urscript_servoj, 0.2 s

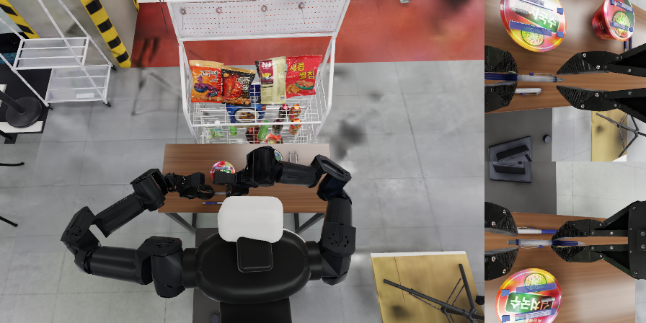R joints -60 -22 68 -119 -62 89 1, 307 74 124, 2 40 -92, 100 -6 0, 16. L joints -38 72 -63 -125 27 28 -44, 313 150 101, -2 -60 -80, -100 4 0, 8. Camera -11 23 1354, 35 -1 -94, -6 -100 -1
servoj([-1.0425, -0.3764, 1.1883, -2.0806, -1.0875, 1.5544, 0.0247]) # right
rq_move(209) # right
servoj([-0.6607, 1.2651, -1.0936, -2.1794, 0.4760, 0.4810, -0.7659]) # left
rq_move(232) # left

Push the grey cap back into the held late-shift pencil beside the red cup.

servoj([-1.0418, -0.3860, 1.1801, -2.0917, -1.0955, 1.5655, 0.0212]) # right
rq_move(208) # right
rq_move(255) # left
